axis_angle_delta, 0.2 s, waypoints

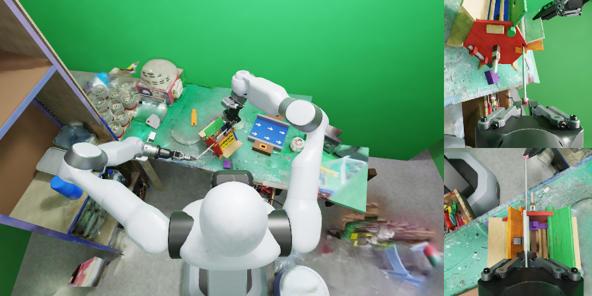R 550 -19 187, -17 22 -96, 71 70 4, 4. L 406 144 150, -9 -95 -29, -28 -26 92, 11. Camera -128 30 1247, 48 -2 -88, -2 -100 1

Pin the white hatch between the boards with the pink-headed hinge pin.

right position: 0.0 0.0 0.0; rotation: -0.06 -0.99 -0.13 0.5; gripper: 0.0
left position: 0.6 -0.6 0.0; rotation: 0.80 -0.60 -0.01 0.1; gripper: 0.0
